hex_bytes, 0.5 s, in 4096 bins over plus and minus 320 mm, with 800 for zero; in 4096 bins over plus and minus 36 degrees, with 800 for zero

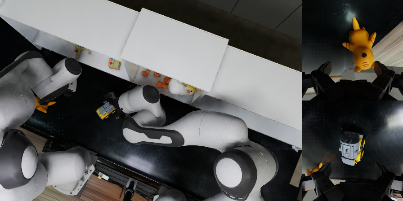R -183 1090 155, -56 83 -5, 57 35 -74, 85. L -498 1050 228, -67 73 -13, 5 -14 -99, 85. Camera 1197, 0 98 18, 100 0 0

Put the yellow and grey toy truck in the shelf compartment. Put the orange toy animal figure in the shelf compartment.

7FD8007FC81080B80B0037D286F84D6B57465BF006
